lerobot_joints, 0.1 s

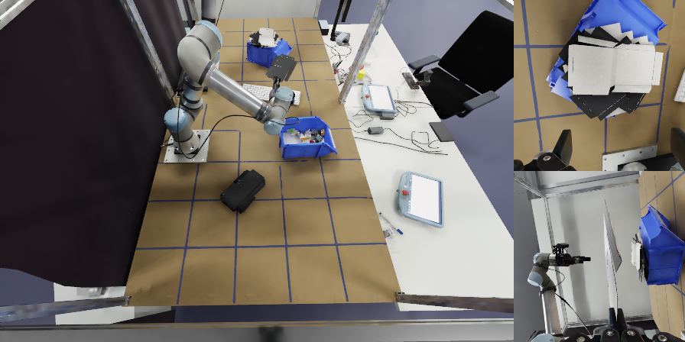R joints 73 -65 95 -22 -16 -92, 530 -130 288, 3 100 5, -10 5 -99, 1. L joints -48 -105 -59 -120 82 43, 498 598 420, -9 -27 -96, 4 -96 27, 87. Camera 421 -1131 1018, 0 49 -87, 100 -1 -1
{"right_j1.pos": 72.6, "right_j2.pos": -65.0, "right_j3.pos": 95.1, "right_j4.pos": -22.0, "right_j5.pos": -16.4, "right_j6.pos": -91.8, "right_grip.pos": 1, "left_j1.pos": -47.5, "left_j2.pos": -105.5, "left_j3.pos": -59.3, "left_j4.pos": -120.4, "left_j5.pos": 82.2, "left_j6.pos": 42.9, "left_grip.pos": 99}

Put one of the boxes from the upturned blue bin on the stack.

{"right_j1.pos": 60.3, "right_j2.pos": -67.7, "right_j3.pos": 98.2, "right_j4.pos": -21.0, "right_j5.pos": -31.2, "right_j6.pos": -94.1, "right_grip.pos": 0, "left_j1.pos": -47.5, "left_j2.pos": -105.5, "left_j3.pos": -59.3, "left_j4.pos": -120.4, "left_j5.pos": 82.2, "left_j6.pos": 42.9, "left_grip.pos": 99}
